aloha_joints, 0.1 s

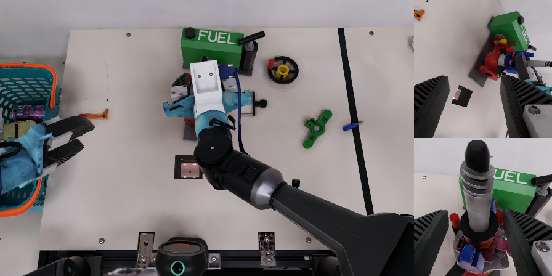R joints 52 102 -65 -81 38 104, 402 -3 158, 85 12 -50, 15 -99 1, 58. L joints 23 56 -42 -51 62 5, 258 219 208, 61 -48 -63, 33 -57 75, 57. Camera 106 -15 709, 28 1 -96, 0 -100 -1
[0.401, 0.974, -0.725, -0.883, 1.089, 0.084, 0.61, 0.902, 1.776, -1.133, -1.414, 0.664, 1.821, 0.62]

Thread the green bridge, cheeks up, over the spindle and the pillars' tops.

[0.401, 0.974, -0.725, -0.883, 1.089, 0.084, 0.62, 0.910, 1.778, -1.138, -1.412, 0.685, 1.818, 0.62]
